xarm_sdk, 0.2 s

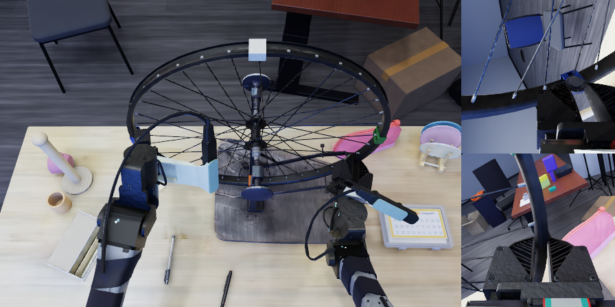R 463 -285 260, 96 -28 1, -25 -88 -40, 18. L 439 226 384, 89 20 -41, -42 0 -91, 28. Camera 7 1 1117, 48 3 -88, 2 -100 -3
right.set_servo_cartesian([463.4, -285.5, 259.8, -88.2, -66.3, -107.9])
right.set_gripper_position(158)
left.set_servo_cartesian([439.3, 225.5, 383.7, -114.6, 4.6, -79.5])
left.set_gripper_position(250)

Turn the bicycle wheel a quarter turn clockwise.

right.set_servo_cartesian([460.5, -286.2, 262.7, -86.8, -66.4, -109.7])
right.set_gripper_position(123)
left.set_servo_cartesian([438.4, 226.4, 387.4, -116.7, 4.9, -80.2])
left.set_gripper_position(195)
